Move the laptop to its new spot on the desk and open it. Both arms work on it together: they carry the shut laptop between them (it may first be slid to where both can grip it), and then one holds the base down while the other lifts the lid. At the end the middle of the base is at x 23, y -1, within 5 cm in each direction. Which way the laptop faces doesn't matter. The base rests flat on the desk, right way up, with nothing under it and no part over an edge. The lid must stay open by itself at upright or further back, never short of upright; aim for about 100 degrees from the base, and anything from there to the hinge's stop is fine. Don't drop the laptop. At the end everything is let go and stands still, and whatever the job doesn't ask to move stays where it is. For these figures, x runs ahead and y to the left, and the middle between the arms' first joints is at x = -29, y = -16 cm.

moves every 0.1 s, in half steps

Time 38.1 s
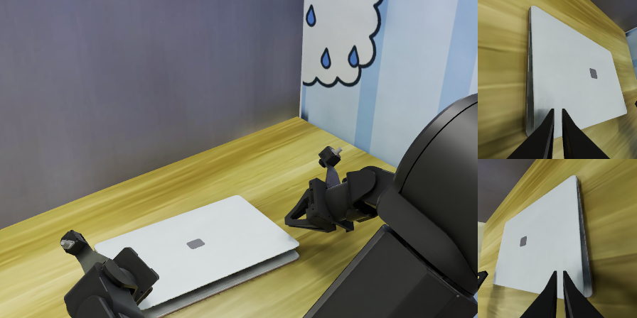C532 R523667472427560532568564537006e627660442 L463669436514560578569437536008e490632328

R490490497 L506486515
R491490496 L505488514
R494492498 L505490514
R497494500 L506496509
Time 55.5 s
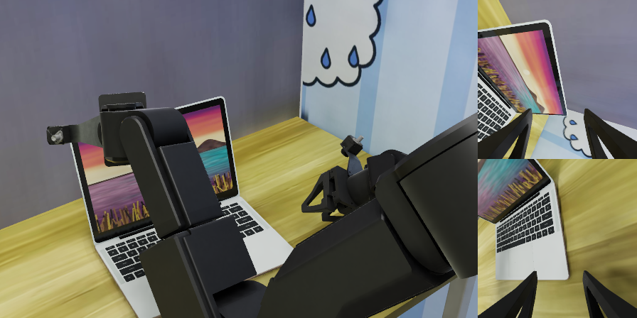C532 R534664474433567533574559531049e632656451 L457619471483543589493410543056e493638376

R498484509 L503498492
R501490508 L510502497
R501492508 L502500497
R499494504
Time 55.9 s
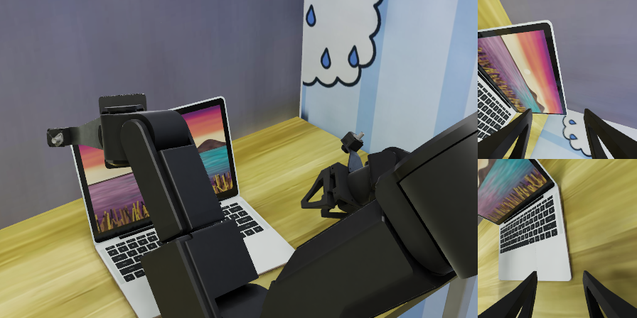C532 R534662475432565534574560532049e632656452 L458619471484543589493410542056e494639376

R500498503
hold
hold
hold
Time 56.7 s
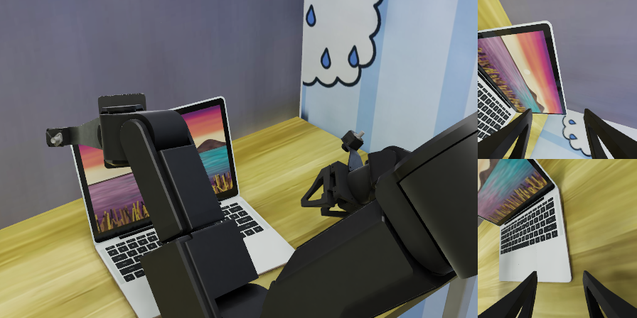C532 R534662475432565534573560532049e632656452 L458619470484542589493409542056e494639376

hold
hold
hold
hold
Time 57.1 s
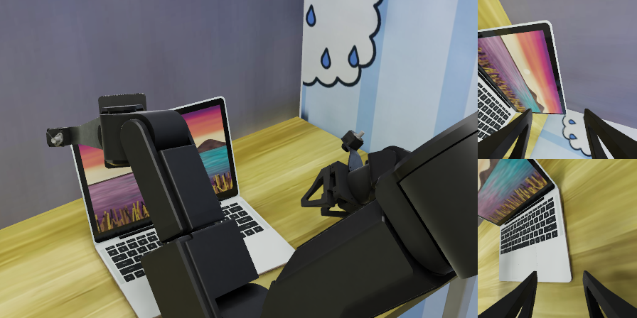C532 R534662475432565534573560532049e632656452 L458619471484542589493409542056e494639376

hold
hold
hold
hold
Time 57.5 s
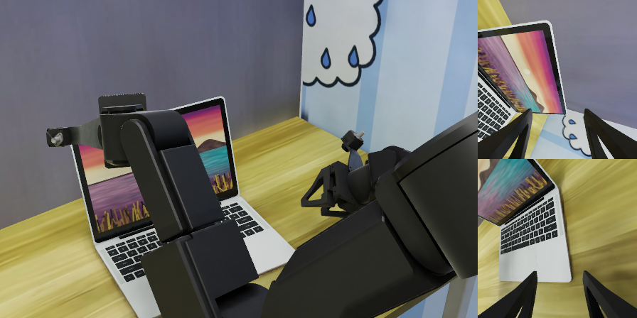C532 R534662475432565534573560532049e632656452 L458619471484542589493409542056e494639376

done
